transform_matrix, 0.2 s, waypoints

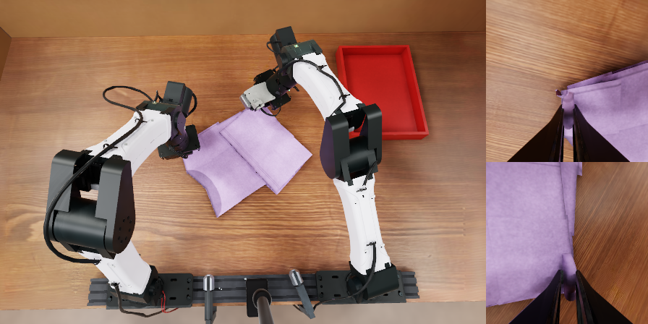R 497 -23 24, 0 48 -88, 80 53 30, 12. L 353 185 25, 10 3 -99, 24 -97 -1, 11. Camera 62 26 791, 31 -1 -95, -2 -100 0
right matrix: -0.603 0.798 0.005 0.497 0.699 0.526 0.484 -0.023 0.383 0.295 -0.875 0.024; gripper: 0.012
left matrix: 0.966 0.242 0.096 0.353 0.240 -0.970 0.032 0.185 0.101 -0.008 -0.995 0.025; gripper: 0.011

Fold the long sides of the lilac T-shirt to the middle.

right matrix: -0.583 0.812 0.030 0.487 0.728 0.506 0.463 -0.029 0.360 0.292 -0.886 0.057; gripper: 0.000
left matrix: 0.916 0.269 0.297 0.353 0.230 -0.960 0.160 0.189 0.328 -0.078 -0.942 0.052; gripper: 0.000
